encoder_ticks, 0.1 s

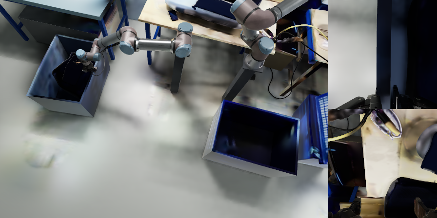R joints 44 -127 111 -94 -70 -41, 373 -369 1140, 47 0 -88, 2 100 1, 87. L joints 188 4 29 -120 -95 97, -235 1119 387, 9 -4 -99, -4 100 -4, 21. Camera -1162 218 2044, 39 7 -92, 24 -97 3
2552,608,3313,973,1246,1583,87,4192,2095,2377,681,972,3147,21

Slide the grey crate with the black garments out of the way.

2552,608,3313,973,1246,1583,88,4192,2090,2391,661,969,3149,0
